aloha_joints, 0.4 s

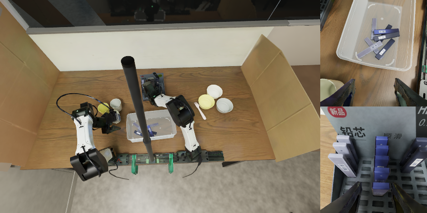R joints 34 121 76 8 21 14, 499 7 86, 81 11 -57, 14 -99 0, 39. L joints 20 63 54 -83 42 96, 173 196 181, 19 -64 -75, -96 -28 0, 51. Camera -166 -43 1007, 48 -2 -88, -4 -100 0
[0.344, 1.108, 0.936, -1.451, 0.732, 1.677, 0.55, 0.599, 2.108, 1.332, 0.138, 0.371, 0.251, 0.42]

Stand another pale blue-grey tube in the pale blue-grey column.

[0.344, 1.108, 0.936, -1.451, 0.732, 1.677, 0.56, 0.616, 1.973, 1.280, 0.052, 0.345, 0.242, 0.42]
